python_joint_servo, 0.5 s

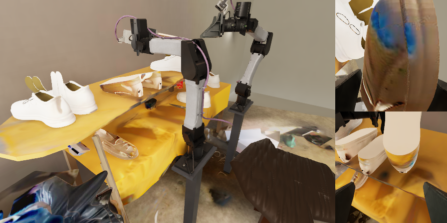R joints 77 64 85 -23 43 11, 176 -27 520, 82 57 -3, 56 -82 -16, 86. L joints -9 91 89 1 53 -79, 394 93 485, 48 -88 -1, -14 -9 99, 70. Camera -270 870 615, 53 -71 -47, -80 -60 0
right.servo_j([1.350, 1.117, 1.477, -0.399, 0.745, 0.190])
right.gripper.move(0.086)
left.servo_j([-0.155, 1.593, 1.551, 0.015, 0.920, -1.375])
left.gripper.move(0.070)

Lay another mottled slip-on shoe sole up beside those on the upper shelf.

right.servo_j([1.286, 1.345, 1.771, -0.560, 0.790, 0.088])
right.gripper.move(0.087)
left.servo_j([-0.162, 1.600, 1.556, 0.010, 0.920, -1.384])
left.gripper.move(0.029)
